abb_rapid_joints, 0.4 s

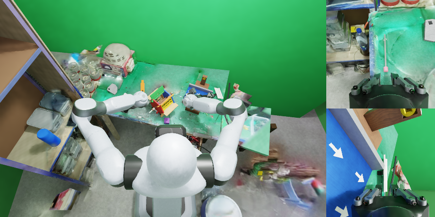R joints 16 62 -90 69 116 -40 78, 632 -403 44, 44 -77 -46, 8 -47 88, 20. L joints -25 -54 86 -88 -154 -44 -84, 520 316 42, 19 56 -81, 95 -32 0, 23. Camera -128 30 1247, 48 -2 -88, -2 -100 1
T_ROB_R: MoveAbsJ [16.3,62.3,-90.0,69.4,116.0,-40.3,78.4], vmax, fine, tool0;
T_ROB_R: g_MoveTo 19.9;
T_ROB_L: MoveAbsJ [-24.7,-53.9,86.1,-87.9,-153.9,-43.8,-83.6], vmax, fine, tool0;
T_ROB_L: g_MoveTo 23.5;

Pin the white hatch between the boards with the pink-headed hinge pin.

T_ROB_R: MoveAbsJ [18.0,66.7,-94.7,63.6,122.5,-39.0,76.7], vmax, fine, tool0;
T_ROB_R: g_MoveTo 18.5;
T_ROB_L: MoveAbsJ [-24.7,-53.8,86.0,-87.9,-153.8,-43.8,-83.8], vmax, fine, tool0;
T_ROB_L: g_MoveTo 23.4;
